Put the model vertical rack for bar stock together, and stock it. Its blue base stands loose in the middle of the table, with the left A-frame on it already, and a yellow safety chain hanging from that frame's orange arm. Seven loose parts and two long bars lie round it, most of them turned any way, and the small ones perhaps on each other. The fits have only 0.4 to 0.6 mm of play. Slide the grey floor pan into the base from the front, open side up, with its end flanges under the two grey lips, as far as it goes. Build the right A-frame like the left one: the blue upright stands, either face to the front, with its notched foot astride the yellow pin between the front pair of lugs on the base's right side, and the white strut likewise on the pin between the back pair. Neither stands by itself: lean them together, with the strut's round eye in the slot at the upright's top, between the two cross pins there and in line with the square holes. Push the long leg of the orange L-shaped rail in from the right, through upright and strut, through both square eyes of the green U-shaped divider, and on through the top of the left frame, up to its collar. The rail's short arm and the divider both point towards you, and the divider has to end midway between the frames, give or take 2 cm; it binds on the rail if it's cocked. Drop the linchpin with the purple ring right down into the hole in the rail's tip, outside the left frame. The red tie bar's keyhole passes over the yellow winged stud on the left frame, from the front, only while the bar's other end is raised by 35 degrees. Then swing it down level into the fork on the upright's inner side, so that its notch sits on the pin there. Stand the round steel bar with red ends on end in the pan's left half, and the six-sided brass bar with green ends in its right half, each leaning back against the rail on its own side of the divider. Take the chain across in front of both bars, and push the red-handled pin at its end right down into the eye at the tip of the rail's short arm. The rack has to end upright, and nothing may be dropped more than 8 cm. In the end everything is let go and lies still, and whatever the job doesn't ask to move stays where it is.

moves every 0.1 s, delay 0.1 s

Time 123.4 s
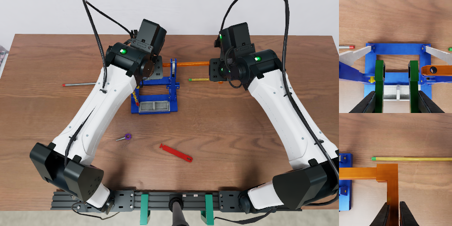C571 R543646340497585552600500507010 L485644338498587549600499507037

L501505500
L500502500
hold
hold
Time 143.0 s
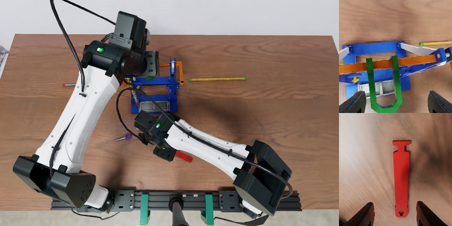C571 R503686278505600495543503590041 L487637337523584548597477494060

R525519498499498489500
R526517498498498489500
R525517498498498489500
R525516498499498489500
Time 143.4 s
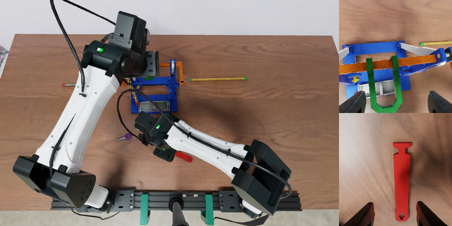C571 R503687278504600495542503590041 L487637337523584548597477494060

R525516498499498489500
R522512500499498491500
R515506503501499494500
R509502503501500496500
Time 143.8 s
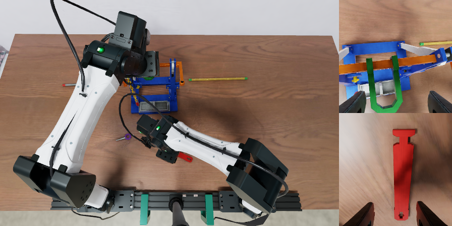C571 R507691277510599493541502591041 L487637337523584548597477494060

R506501503
R504501503
R502500501
hold
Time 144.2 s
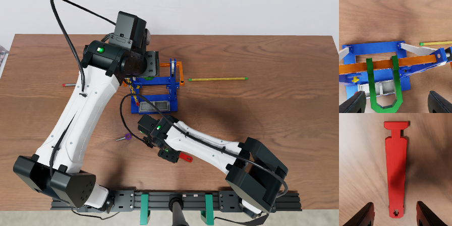C571 R509691278513599494541500591041 L487637337523584548597477494060

hold
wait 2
R501507500
R503513500
R504516500
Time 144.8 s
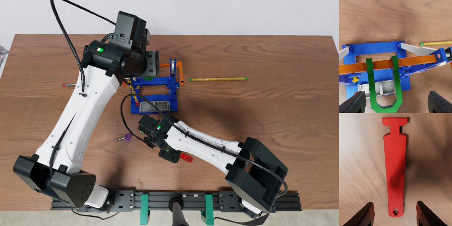C571 R510692277514599493541500591041 L487637337523584548597477494060

R502514501
R501509502
R499508502
R499508502
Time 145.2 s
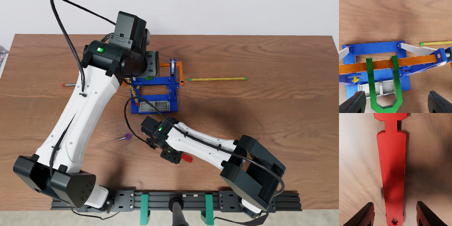C571 R511696277515599493541500591041 L487637337523584548597477494060

R499509501
R499510501
R499508501
R499505501
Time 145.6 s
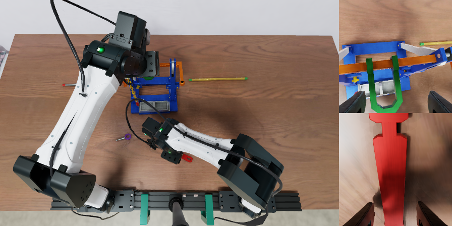C571 R512699277515599493541500591041 L487637337523584548597477494060

R498502502
R497501502
R497501502
R497501502
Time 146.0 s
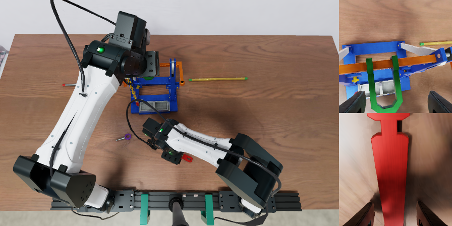C571 R512700277515599493541500591041 L487637337523584548597477494060

R498501501
R499500501
hold
R500500500500501500460
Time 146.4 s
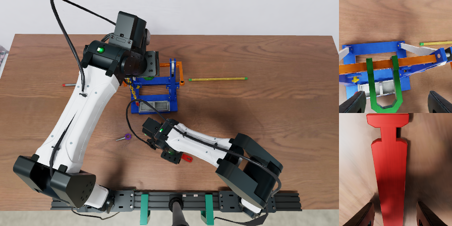C571 R511700277514599493541500591041 L487637337523584548597477494060

R499500500500501500460
R499500500500500500481
R499500500500501500481
R499500500500501500481
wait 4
R500483499501503504490
R501466497503506507490
R505468494504513512490
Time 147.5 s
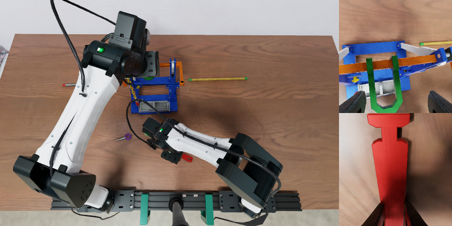C571 R512699277514599493542500591019 L487637337523584548597477494060

R508474491504518516490
R510485492503522516490
R511490494502523515490
R508488501504523515490
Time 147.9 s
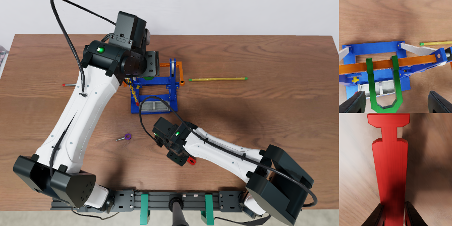C571 R515694276500600497556502583019 L487637337523584548597477494060

R505485507506523515490
R503483513508523515490
R504483517509523514490
R505481520510523513490
